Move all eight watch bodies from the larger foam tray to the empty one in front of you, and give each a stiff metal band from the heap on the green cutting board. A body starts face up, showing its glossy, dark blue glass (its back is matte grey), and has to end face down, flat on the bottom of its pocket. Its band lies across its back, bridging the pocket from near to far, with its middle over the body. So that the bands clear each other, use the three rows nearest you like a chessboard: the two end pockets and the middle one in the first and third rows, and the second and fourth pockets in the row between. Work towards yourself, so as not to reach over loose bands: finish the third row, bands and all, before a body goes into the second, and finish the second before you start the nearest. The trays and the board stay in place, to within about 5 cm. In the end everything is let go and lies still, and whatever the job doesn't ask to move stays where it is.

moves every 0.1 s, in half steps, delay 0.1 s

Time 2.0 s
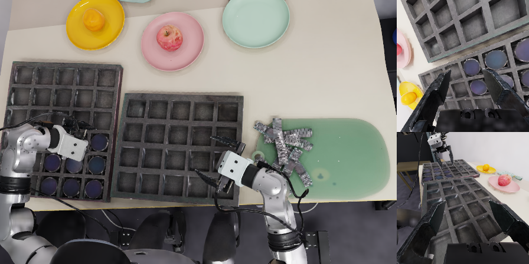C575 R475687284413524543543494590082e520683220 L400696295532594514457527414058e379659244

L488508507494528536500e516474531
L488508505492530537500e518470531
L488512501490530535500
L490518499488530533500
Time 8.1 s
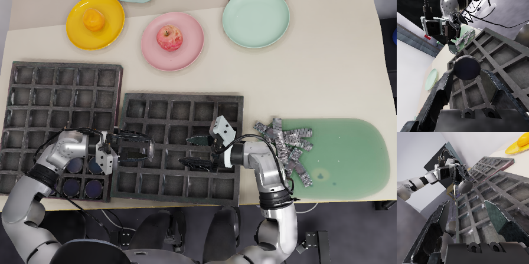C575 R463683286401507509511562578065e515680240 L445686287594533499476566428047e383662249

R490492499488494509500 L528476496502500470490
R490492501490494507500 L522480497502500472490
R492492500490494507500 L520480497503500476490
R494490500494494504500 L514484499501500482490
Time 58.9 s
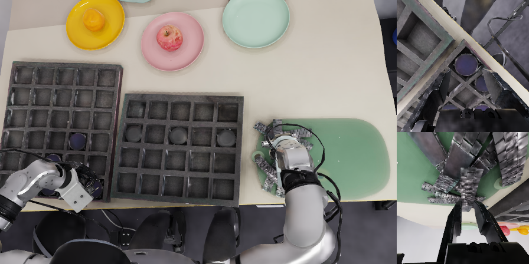C575 R521708295498593536401502489021e524639244 L396707264511598487427499432058e373645232

R434434508504508502490
R408448509504506504490
R404464508502504504490
R408476509
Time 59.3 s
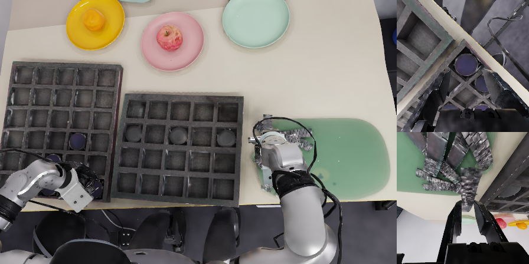C575 R510700296501593536400503493021e523636244 L396707264511598487427499432058e373645232

R407476513504502506490
R409478515506504506490
R409478515506504506490
R409480515506504504490
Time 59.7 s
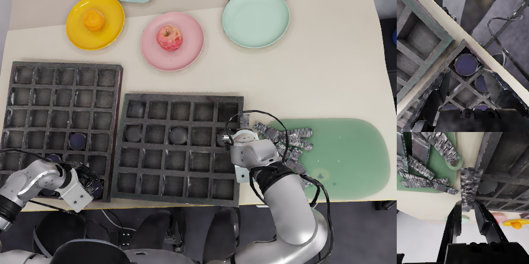C575 R496698297501593536400503494021e519635249 L396707264511598487427499432058e373645232

R407480513506504504490e470510536
R409480513506504506490e468512536
R409480515506504506490
R409480515506504506490
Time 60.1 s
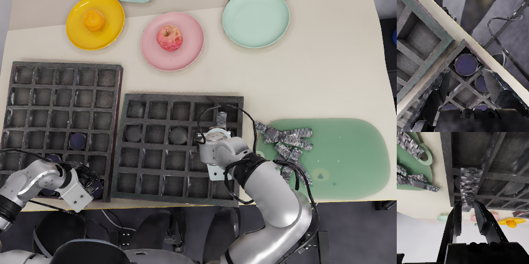C575 R481697298502593537400503496021e513637256 L396707264511598487427499432058e373645232

R411482513504504506490
R413480517506506506490
R411482515506506506490
R413482515506506506490
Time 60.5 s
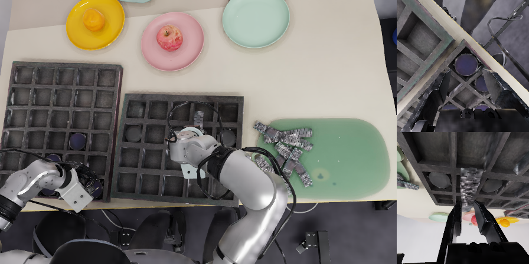C575 R466697299502593537400504496021e503638262 L396707264511598487427499432058e373645232

R413482517506506506490
R413482517506506506490
R413484517506506506490
R415484517506508506490
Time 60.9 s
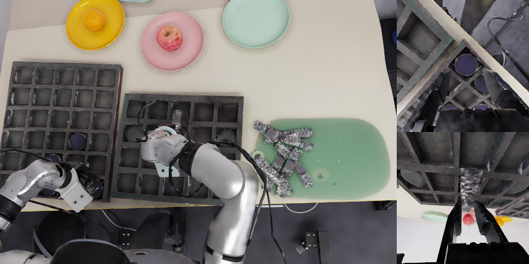C575 R452697300503592538400504498021e490640266 L396707264511598487427499432058e373645232

R413486517506508506490
R415486517506508506490
R417488515504506506490
R425488516504508506490
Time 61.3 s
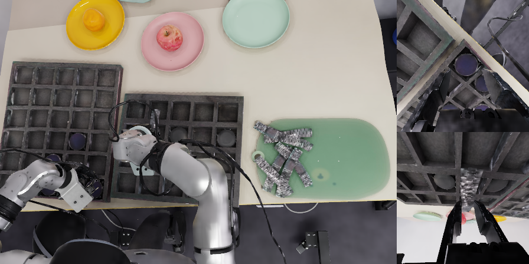C575 R437698301503592539400503500021e477643265 L396707264511598487427499432058e373645232

R435490516504506506490
R449490515504506506490
R469488514504506504490
R477496511504506504490
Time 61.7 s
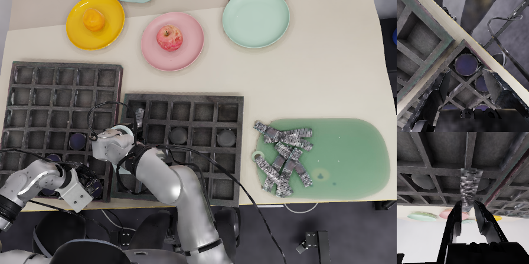C575 R428699302503592540400502503021e466646263 L396707264511598487427499432058e373645232

R481502511504504504490
R482508507
R491508511
R492508508504504500490
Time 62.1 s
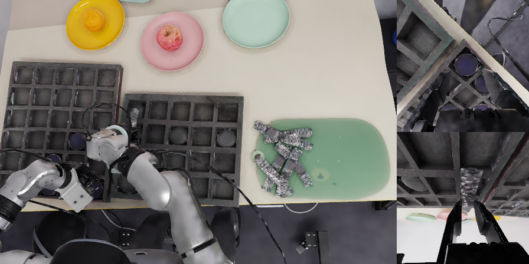C575 R424701302502592540400501504021e461649260 L396707264511598487427499432058e373645232

R492508508
R495508510504504500490
R495506510
R503500514504504500490
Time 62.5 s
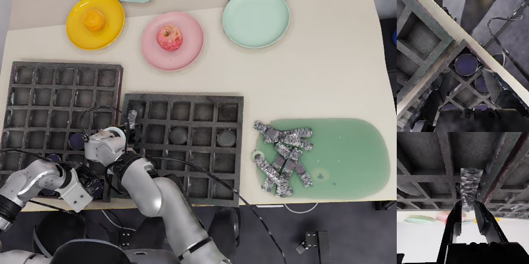C575 R422703301502592539400500505021e457652257 L396707264511598487427499432058e373645232

R505496514
R505494512
R502496508
R504496508
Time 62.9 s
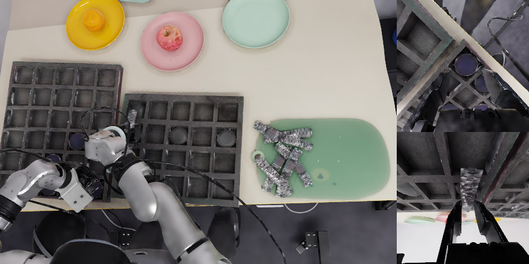C575 R422703302502592540400499507021e455653255 L396707264511598487427499432058e373645232

R502496508e506496506
R502496506
R500496504
R500496504
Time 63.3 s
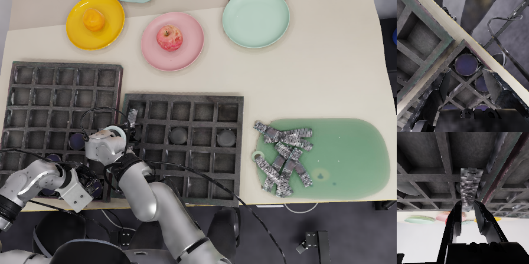C575 R422703302503591541400500506021e455653255 L396707264511598487427499432058e373645232

R500496504
hold
hold
R494512504499498510490
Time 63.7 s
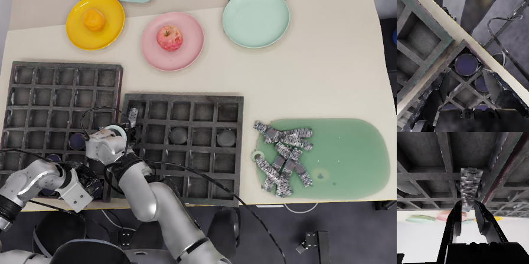C575 R423703303503591541400500507021e456653256 L396707264511598487427499432058e373645232

R498512500501498514490
R502524500501500526490e579488554
R500526492503498520490e569492546
R493526484501498514490
